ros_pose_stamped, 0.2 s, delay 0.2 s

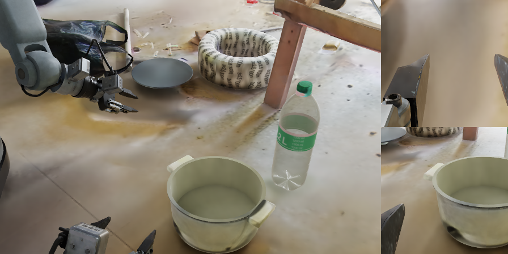R 333 -243 229, 46 86 -21, 88 -47 0, 74. L 352 374 65, 75 32 -58, -5 -85 -53, 41. Camera 359 -701 721, 12 81 -57, 99 -14 0
right_pose: {position: {x: 0.3333, y: -0.2431, z: 0.2291}, orientation: {x: -0.666, y: -0.400, z: -0.540, w: 0.323}}
right_gripper: {position: 0.0745}
left_pose: {position: {x: 0.3520, y: 0.3739, z: 0.0649}, orientation: {x: -0.879, y: 0.133, z: -0.388, w: 0.243}}
left_gripper: {position: 0.0412}

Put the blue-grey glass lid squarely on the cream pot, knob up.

right_gripper: {position: 0.0749}
left_pose: {position: {x: 0.3430, y: 0.4774, z: 0.0511}, orientation: {x: -0.753, y: 0.301, z: -0.288, w: 0.509}}
left_gripper: {position: 0.0422}
